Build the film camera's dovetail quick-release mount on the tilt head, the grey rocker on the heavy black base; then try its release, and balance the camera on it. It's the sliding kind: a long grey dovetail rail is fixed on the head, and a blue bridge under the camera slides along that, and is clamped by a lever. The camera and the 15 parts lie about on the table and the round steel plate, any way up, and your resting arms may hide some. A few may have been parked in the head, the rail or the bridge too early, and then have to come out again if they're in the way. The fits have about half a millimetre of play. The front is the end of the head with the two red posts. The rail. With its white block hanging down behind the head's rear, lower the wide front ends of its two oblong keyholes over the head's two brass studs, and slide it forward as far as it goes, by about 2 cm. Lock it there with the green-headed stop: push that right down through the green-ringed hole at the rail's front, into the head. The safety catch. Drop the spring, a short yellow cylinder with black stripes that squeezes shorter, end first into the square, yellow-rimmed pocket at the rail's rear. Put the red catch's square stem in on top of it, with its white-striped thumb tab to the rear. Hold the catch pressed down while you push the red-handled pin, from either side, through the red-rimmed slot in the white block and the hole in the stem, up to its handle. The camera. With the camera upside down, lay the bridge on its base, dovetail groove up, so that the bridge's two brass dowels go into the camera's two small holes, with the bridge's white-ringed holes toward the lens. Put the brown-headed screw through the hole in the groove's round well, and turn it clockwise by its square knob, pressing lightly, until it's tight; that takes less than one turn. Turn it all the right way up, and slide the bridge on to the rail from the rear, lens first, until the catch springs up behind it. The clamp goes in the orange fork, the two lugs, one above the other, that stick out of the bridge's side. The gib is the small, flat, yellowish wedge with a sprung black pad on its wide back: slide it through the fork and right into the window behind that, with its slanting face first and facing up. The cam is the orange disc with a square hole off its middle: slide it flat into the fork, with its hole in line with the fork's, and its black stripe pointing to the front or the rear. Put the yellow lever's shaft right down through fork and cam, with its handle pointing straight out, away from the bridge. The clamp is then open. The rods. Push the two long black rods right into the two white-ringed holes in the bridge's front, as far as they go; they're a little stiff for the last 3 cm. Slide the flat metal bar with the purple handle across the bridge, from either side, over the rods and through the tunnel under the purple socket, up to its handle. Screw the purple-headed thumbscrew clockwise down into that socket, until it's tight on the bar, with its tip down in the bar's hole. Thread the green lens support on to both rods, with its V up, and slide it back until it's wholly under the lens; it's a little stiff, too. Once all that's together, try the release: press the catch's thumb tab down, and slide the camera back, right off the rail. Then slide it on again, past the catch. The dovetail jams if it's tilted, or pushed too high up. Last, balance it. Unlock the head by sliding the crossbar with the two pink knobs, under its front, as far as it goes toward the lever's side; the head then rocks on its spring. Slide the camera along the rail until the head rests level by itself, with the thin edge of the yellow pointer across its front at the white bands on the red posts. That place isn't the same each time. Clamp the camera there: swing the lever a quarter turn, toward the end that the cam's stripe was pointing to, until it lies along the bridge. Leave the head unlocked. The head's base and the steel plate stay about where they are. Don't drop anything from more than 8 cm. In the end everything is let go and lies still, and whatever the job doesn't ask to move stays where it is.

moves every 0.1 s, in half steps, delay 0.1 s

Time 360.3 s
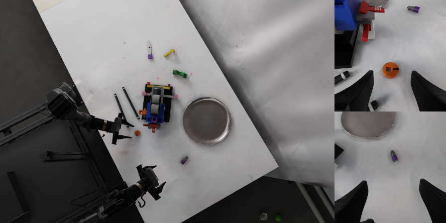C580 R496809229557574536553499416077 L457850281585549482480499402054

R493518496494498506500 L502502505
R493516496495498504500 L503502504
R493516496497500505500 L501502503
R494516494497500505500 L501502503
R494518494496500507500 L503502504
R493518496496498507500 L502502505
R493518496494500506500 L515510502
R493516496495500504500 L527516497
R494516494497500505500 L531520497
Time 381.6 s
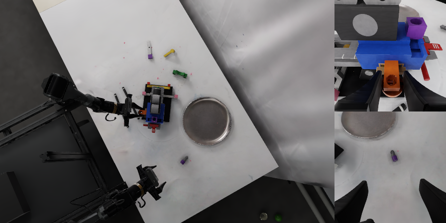C580 R496809229557574536554499416077 L472838305587549492491500400030

R493518496496500507500
R494516494497500505500
R494516494495500504500
R494516494495500504500
R493518496496500507500
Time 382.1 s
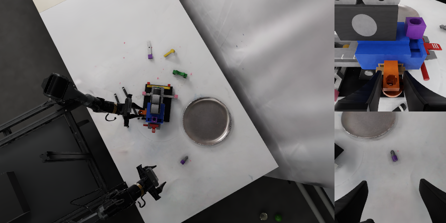C580 R496809229557574536554499416077 L472838305587549492490501400030

R494518494496500507500
R494518494496500507500
R493516496497500505500
R493516496495500504500
R493516496494500506500
R494518494496500507500
R494516494497500505500
R493516496497498505500
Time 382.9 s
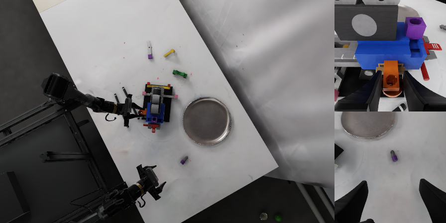C580 R496809229557574536553499415077 L472838304587549492490501400030

R493518496494498506500
R494518494494498506500
R494518494496500507500
R493516496497500505500 L501500498
R493516496497500505500
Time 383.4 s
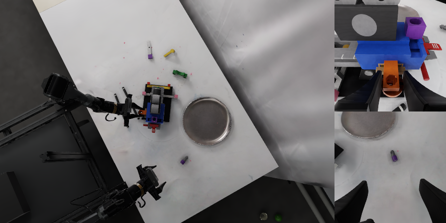C580 R496809229557574536554499416077 L472838304587549492490501400030

R493516496496500507500 L500498496
R494518494496500507500
R494516494497500505500
R493516496497500505500
R493518496496500507500
R493518496496500507500
R494516494494500506500
R494516494495500504500
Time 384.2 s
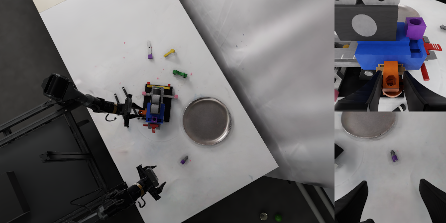C580 R496809229557574536554499416077 L472838304587549492491501400030

R494516494497500505500
R493516496496500507500
R493518496496500507500
R493518496494500506500
R494516494495500504500
R494516494497500505500
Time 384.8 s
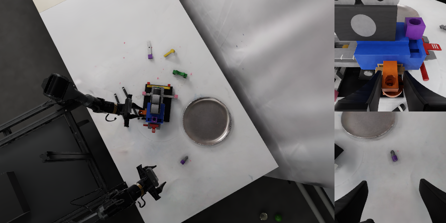C580 R496809229557574536553500415077 L472838304587549492491501400030

R494516494497498505500
R493518496496498507500
R493518496494498506500
R493518496494500506500
R494516494497500505500
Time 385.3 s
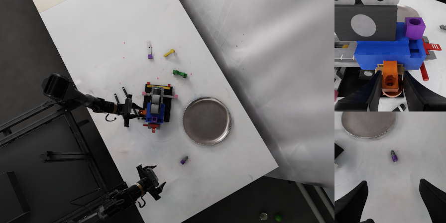C580 R496809229557574536554499416077 L472838304587549492491501400030

R494516494497500505500
R494516494496500507500
R493518496494500506500
R493518496494500506500
R494516494497500505500
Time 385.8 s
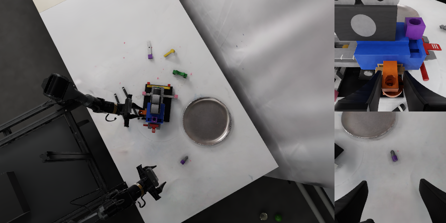C580 R496809229557574536554499416077 L472838304587549492491501400030

R494516494497500505500
R493516496496500507500
R493518496496500507500
R493516496497500505500
R494516494497500505500 L500500500499500497515
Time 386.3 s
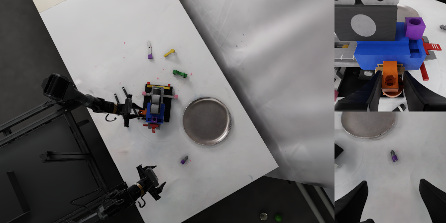C580 R496809229557574536554499416077 L472838304587549492491501400030

R494516494496500507500 L500500500499500497515
R493518496494500506500 L500500500500500500508
R493516496494500506500 L499504502
R494516494497500505500 L497506501
R494516494497500505500 L497508501
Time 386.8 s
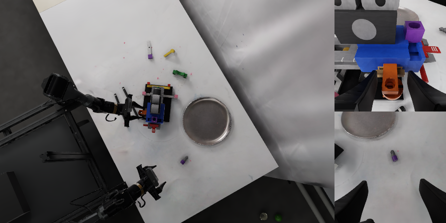C580 R495809229557574536554499416077 L473837304588548492491501400044

R493516496496498507500 L497508501
R493518496496500507500 L497508501
R494516494495500504500 L476498503
R494516494495500504500 L453488506
R494518494496500507500 L445470504498500499500
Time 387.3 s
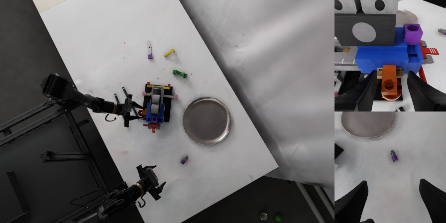C580 R496809229557574536554499416077 L472835304588547491490500400044

R494518494496500507500 L448462503497500496500
R493516496496500507500 L478430499493500487500
R493516496495500504500 L503404495489500478500
R493516496495500504500 L531384510488496473488
R494516494497500505500 L552372526488492468488
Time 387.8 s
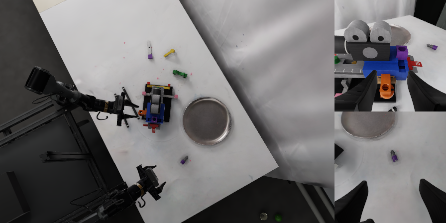C580 R496809229557574536554499416077 L468819303593536489490496401042

R494518494496500507500 L572392563491482475493
R493518496496498507500 L586416589496478482500
R493518496496498507500 L590460614500474496500
R494516494495498504500 L589496627502472505500
R494516494495500504500 L579532638503472515500
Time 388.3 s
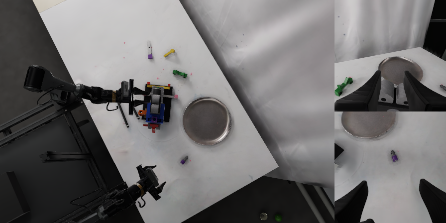C580 R495809229557574536554499416077 L485797318598518502503493400033

R494516494494500506500 L571552645502472517500
R494518494496500507500 L558568647500474521500
R494516494497500505500 L548578648499474522500
R493516496497500505500 L536588646498476524500
R493516496494500506500 L527596645498476524500
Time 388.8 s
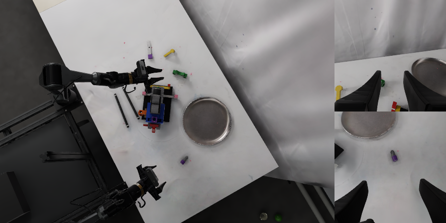C580 R496809229557574536554499416077 L498806349594527521523497403033

R494518494496500507500 L515606641495476525500
R494518494496500507500 L506614638494476527500
R494516494497500505500 L495622628493478526500
R493516496495500504500 L489630619492480527500
R493516496495500504500 L485626588491486525500
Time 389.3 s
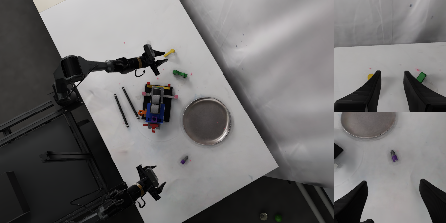C580 R496809229557574536554499416077 L501825377584542536539500408033

R494518494496500507500 L486620563490490522500
R494518494496500507500 L499602538491494516500
R493518496496500507500 L511588525494496510500
R493516496497500505500 L510558515497498505500
R494516494497500505500 L502536508
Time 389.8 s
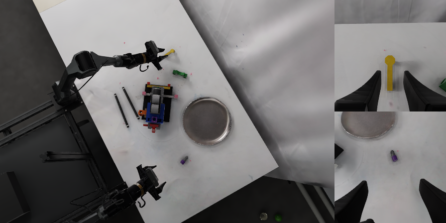C580 R496809229557574536554499416077 L501845388576552538544501410033

R494516494496500507500 L498518503
R493518496496500507500 L497510505
R493518496494500506500 L497510505
R493516496497500505500 L498510503
R494516494497500505500 L498510503
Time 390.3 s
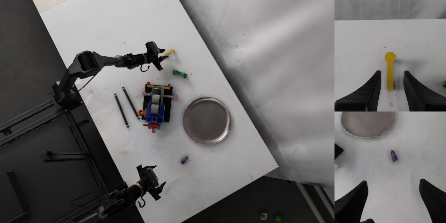C580 R496809229557574536554499416077 L502847388576553538544501410033

R494516494495498504500 L495512504
R494518494494498506500 L495512504
R493518496496500507500 L496512503
R493518496496500507500 L495512504
R493516496497500505500 L495512504
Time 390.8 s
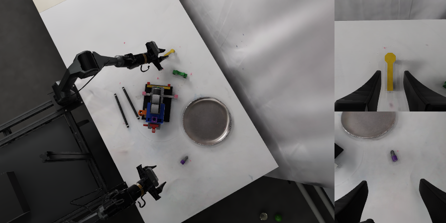C580 R496809229557574536554499416077 L502847388576552538544501410033

R494516494497500505500 L496512503
R494516494496500507500 L495512504
R493518496496500507500 L496512503
R493518496496500507500 L495512504
R493516496497500505500 L495512504
R494516494497500505500 L495512504
R494516494497500505500 L495512504
R493518496496500507500 L496512503
R493518496496500507500 L496512503
R493518496496500507500 L496510503
R494516494495500504500 L496508503
R494516494495500504500 L496506503
R494516494496500507500 L496506503
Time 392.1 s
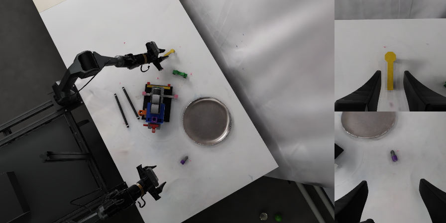C580 R496809229557574536554499416077 L502848388576552538544501410033

R493518496496500507500 L502518505
R493516496496500507500 L507528508
R493516496495500504500 L510532510
R494516494495500504500 L508520507
R494516494497500505500 L508514507
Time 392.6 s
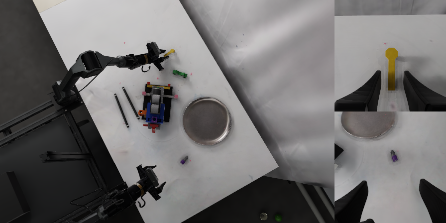C580 R496809229557574536553499415077 L502852389576553538545501410033

R494518494496498507500 L509512505
R493518496496498507500 L509514505
R493518496494498506500 L509516505
R493516496495500504500 L509516505
R494516494497500505500 L507514504
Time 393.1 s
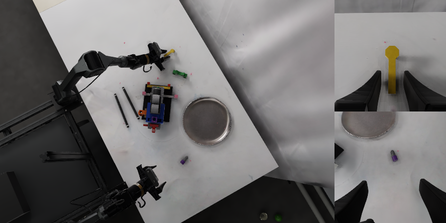C580 R496809229557574536554499416077 L504855390576553538545501411033

R494516494497500505500 L505508503
R494518494496500507500 L502504501
R493518496496500507500
R493518496494500506500
R493516496497500505500
R494516494497500505500
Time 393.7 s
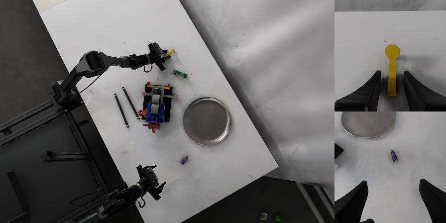C580 R496809229557574536554499416077 L505856390576553538545501411033

R494516494494500506500
R494518494494500506500
R493518496496500507500
R494516494497500505500
R494516494495500504500
R493516496496500507500
R493518496496500507500
R494516494495500504500
R494516494497500505500
R494516494496500507500
R493518496494500506500
R493518496494500506500
R494516494497500505500
R494516494497500505500
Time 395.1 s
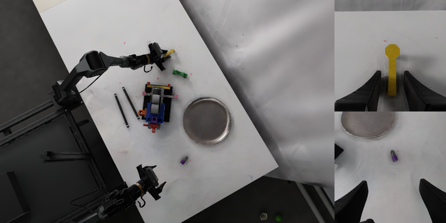C580 R495809229557574536553499416077 L505856390576553538545501411033

R493516496496498507500
R493518496496498507500
R494518494494498506500
R494516494495500504500
R494516494497500505500
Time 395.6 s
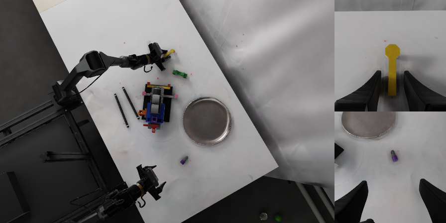C580 R495809229557574536554499416077 L505856390576553538545501411033

R494516494497500505500
R494518494496500507500
R493518496496500507500
R493518496494500506500
R493516496497500505500
R494516494497500505500
R494516494494500506500
R494518494494500506500
R493518496496500507500
R494516494497500505500
R494516494495500504500
R493516496496500507500
R493518496496500507500
R494516494495500504500
R494516494497500505500
R494516494496500507500
R493518496494500506500
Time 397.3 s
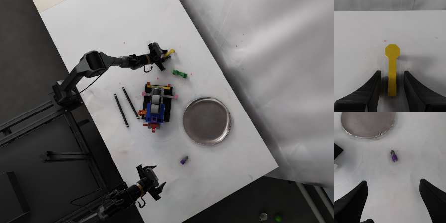C580 R496809229557574536554499416077 L505856390576553538545501411033

R493518496494500506500
R494516494497500505500
R494516494497500505500
R493516496496498507500
R493518496496498507500
R494516494494500506500
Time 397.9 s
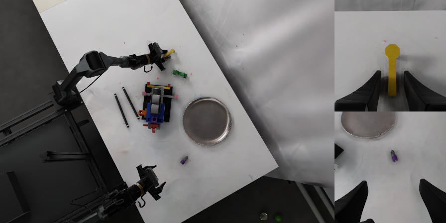C580 R496809229557574536554499416077 L505856390576553538545501411033

R494516494495500504500
R494516494497500505500
R494516494497500505500
R493518496496500507500
R493518496494500506500 L500500500500500500468
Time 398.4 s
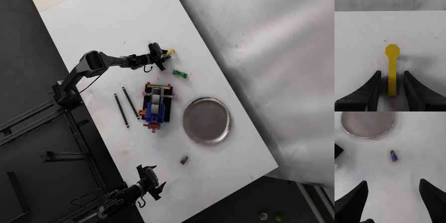C580 R496809229557574536554499416077 L505856390576553538545501411033

R493518496496500507500 L500502500500500500468
R494516494497500505500 L500500500500500500483
R494516494495500504500 L500500500500500500491
R494516494494500506500 L500502500499500502491
R493518496496500507500 L500500500500500500491
R494518494496500507500
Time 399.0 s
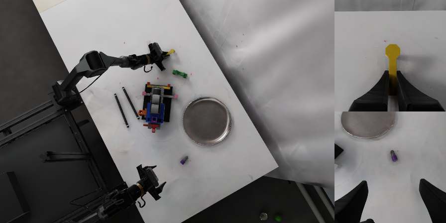C580 R496809229557574536554499416077 L505856390576553538545501411010

R494516494497500505500
R493516496497500505500
R493516496494498506500
R493518496494498506500
R494516494497500505500
R494516494497500505500
R493516496496498507500
R493518496494500506500
R493516496494500506500
R494516494497500505500
R494516494497500505500
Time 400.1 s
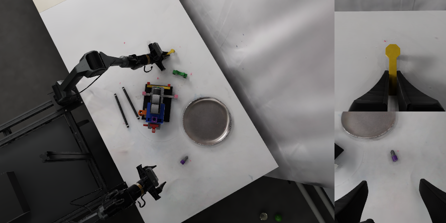C580 R495809229557574536554499416077 L505856390576553538545501411010

R494516494497500505500
R493518496496500507500
R493518496496500507500
R493518496496500507500
R494516494497500505500
R494516494497500505500
R493516496496500507500
R493518496494498506500
R493518496494500506500
R494516494497500505500
R494516494497500505500
R494516494496500507500
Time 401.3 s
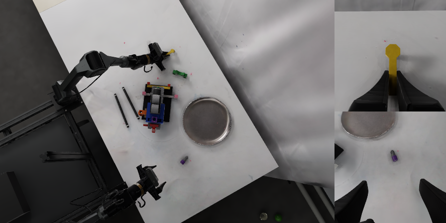C580 R496809229557574536554499416077 L505856390576553538545501411010

R493518496496500507500
R493516496497500505500
R493516496497500505500 L500478500
R494516494494500506500 L500454500
R494518494494500506500 L507420492503502495491
R494516494496500507500 L512394486504504489491
R493516496497500505500 L513368468507508483491
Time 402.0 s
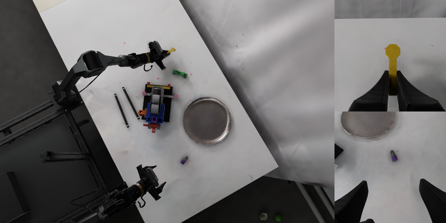C580 R496809229557574536553499415077 L506848390577551539545501411010

R493516496497498505500 L512354454509510480491
R493516496494498506500 L505350434508512482491
R493518496494498506500 L501350420507514483491
R494516494497500505500 L488360406503516486491
R494516494497500505500 L478370396502518488491
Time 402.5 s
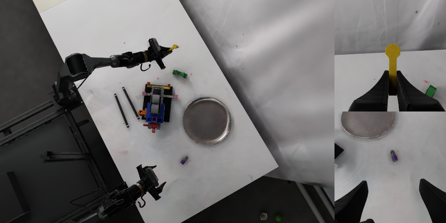C580 R496809229557574536554499416077 L508818380586537536538500408010

R493516496496500507500 L464386384500520491491
R493518496496500507500 L457396375500522496491
R493518496496500507500 L443414368499524502491
R494516494497500505500 L433428365497524505491
R494516494497500505500 L419454361497526510491
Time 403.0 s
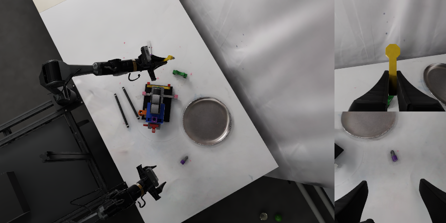C580 R496809229557574536554499416077 L500794356592531522524498403010

R493516496497500505500 L410472361495526513491
R493518496494500506500 L398496366494528519491
R493518496494500506500 L391512371493528526491
R494518494496500507500 L385536381496528532491
R494516494497500505500 L381552388497526537491
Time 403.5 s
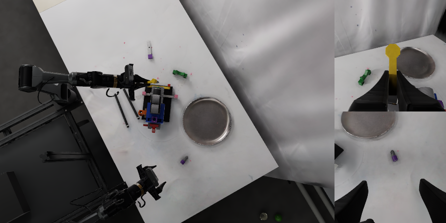C580 R496809229557574536554499416077 L481788328591541503505496400010

R493516496497498505500 L378576402500524546491
R493516496497500505500 L377592416504524550491
R494518494494500506500 L406616434511518563491
R494518494494500506500 L433636447515514572491
R494518494496500507500 L488622473515504563491
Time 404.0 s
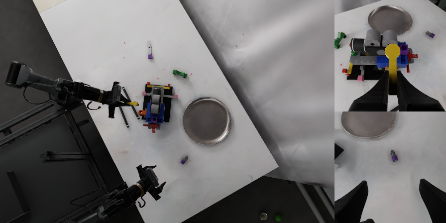C580 R496809229557574536554500416077 L459805308571569489489496401010

R494516494495500504500 L530598491515496547491
R493516496495500504500 L537576500509496525491
R493516496496500507500 L524570502503496511491
R494518494496500507500 L508546502
R494518494496500507500 L503524502
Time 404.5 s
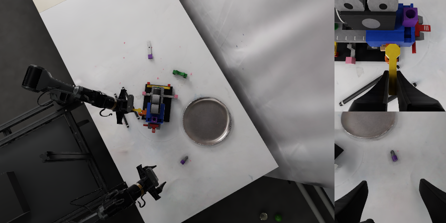C580 R496809229557574536553499416077 L461824306551586495490500400010

R494516494495498504500 L502508501
R494516494495498504500 L501504503
R493516496497500505500 L499506502
R493518496496500507500 L499506502
R493518496496500507500 L499506502
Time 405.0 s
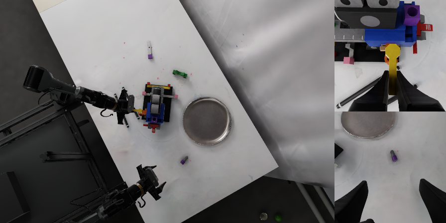C580 R496809229557574536554499416077 L462825306551586495491499400010

R494518494496500507500 L499506502
R494516494497500505500 L499506502
R493516496497500505500 L499504502
R493516496496500507500
R493518496496500507500
R494518494496500507500
R494516494497500505500
R493516496497500505500
R493516496497500505500
R493518496496500507500
R493518496496500507500
R494518494496500507500
R494516494497500505500
R493516496495500504500
R493516496495500504500
R493518496496500507500
R494518494496500507500
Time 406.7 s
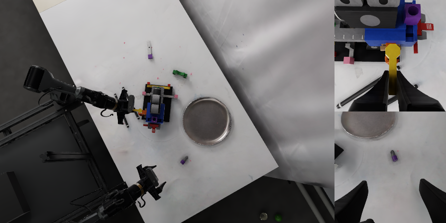C580 R496809229557574536554499416077 L462826306551586495490500400010

R494518494496500507500
R494516494495498504500 L499506502
R494516494495498504500 L499512502
R494516494496500507500 L502512501
R493518496496500507500 L504512500
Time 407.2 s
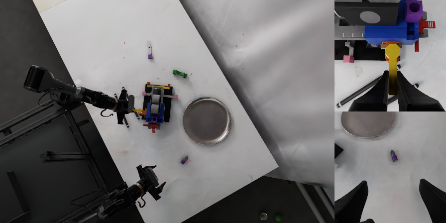C580 R496809229557574536554499416077 L461827306550587495490500400010

R493518496496500507500 L504512500
R493516496497500505500 L503510499
R494516494497500505500 L503504499
R494516494497500505500
R493518496496500507500 L503498499
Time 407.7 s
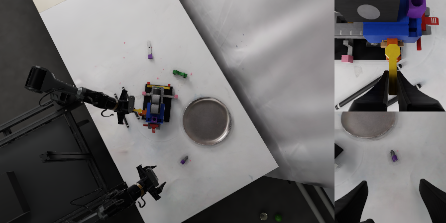C580 R496809229557574536554499416077 L461830306550587495490501401010

R493518496496500507500 L503498499
R493518496496500507500 L503498499
R494516494497500505500 L504498497
R494516494497500505500 L504496497
R493516496496500507500 L503498499
R493518496494500506500
R493516496496500507500 L503498499
R494516494497500505500
R494516494495500504500
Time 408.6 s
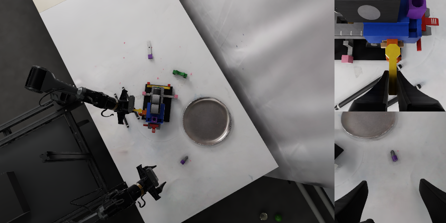C580 R496809229557574536554500416077 L461830306550586495490500401010

R493516496495500504500
R493518496496500507500
R494518494496500507500
R494518494494500506500
R494516494495498504500
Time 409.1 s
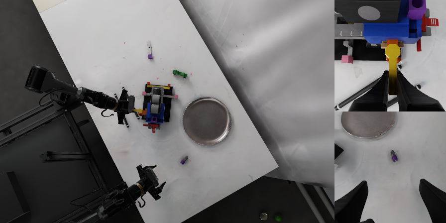C580 R496809229557574536553499416077 L461829306550586495490500400010

R494516494497500505500
R494516494496500507500
R493518496496500507500
R493516496496500507500
R493516496497500505500
R494516494497500505500
R494516494496500507500
R493518496496498507500
R493518496496498507500 L501502498
R493516496495500504500 L501504498
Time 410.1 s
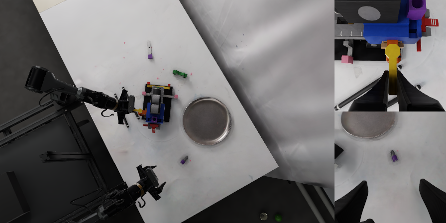C580 R496809229557574536554499416077 L461829306551586495490500400010

R494516494495500504500 L501506498
R494516494497500505500 L500506500
R494516494496500507500 L498508499
R493518496494500506500 L498510499
R493518496494500506500 L498508499
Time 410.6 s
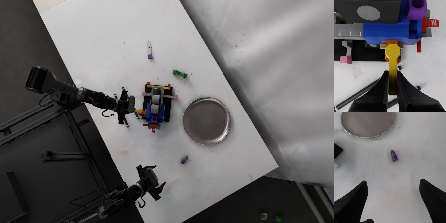C580 R496809229557574536554499416077 L462830306551586495491499400010

R494516494497500505500 L497504501
R494516494497500505500
R494516494496500507500
R494518494496500507500
R494518494496500507500
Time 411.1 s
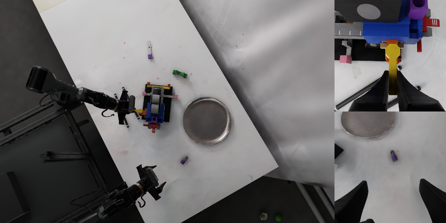C580 R496809229557574536554499416077 L462831306551586495491499400010

R493516496495498504500
R493516496495498504500
R493516496495500504500
R494518494496500507500
R494518494496500507500
R494518494496500507500
R493516496497500505500
